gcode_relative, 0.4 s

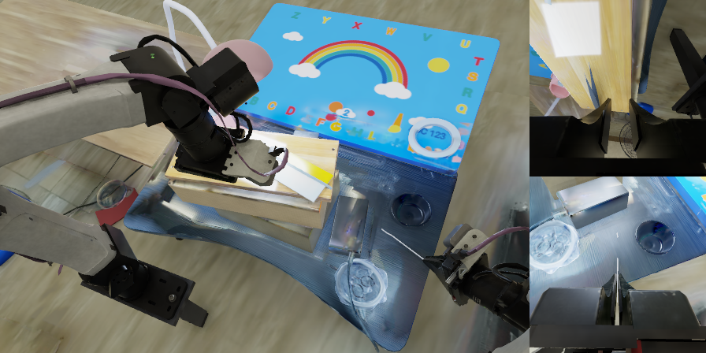R 233 -206 24, 41 84 -35, 90 -43 4, 1. L 216 192 216, 11 4 -99, -99 -4 -12, 26. Camera -34 -135 761, 40 34 -85, 37 -91 -19

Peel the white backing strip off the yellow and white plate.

T1 G91 G1 X0.1 Y0.0 Z-7.5 A0.6 B-0.1 C0.1 S0.0
T2 G91 G1 X4.2 Y4.4 Z-4.3 A1.3 B0.6 C-1.1 S26.0
